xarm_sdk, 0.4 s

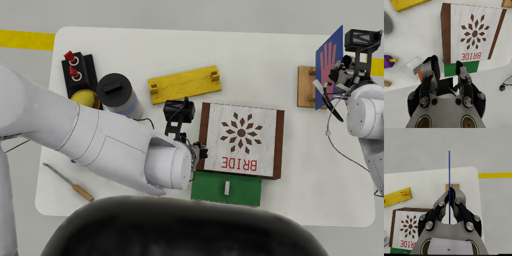R 539 -349 232, 74 4 -68, 0 -100 -6, 3. L 311 -1 179, 32 -22 -92, -3 -98 22, 38. Camera 170 -9 1092, 20 2 -98, 8 -100 0
right.set_servo_cartesian([539.4, -348.9, 232.2, -174.8, -47.3, -3.7])
right.set_gripper_position(21)
left.set_servo_cartesian([311.3, -0.6, 178.8, 166.7, -18.8, 2.6])
left.set_gripper_position(263)

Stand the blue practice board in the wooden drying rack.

right.set_servo_cartesian([549.6, -350.5, 220.6, -177.8, -47.6, -1.8])
right.set_gripper_position(0)
left.set_gripper_position(260)
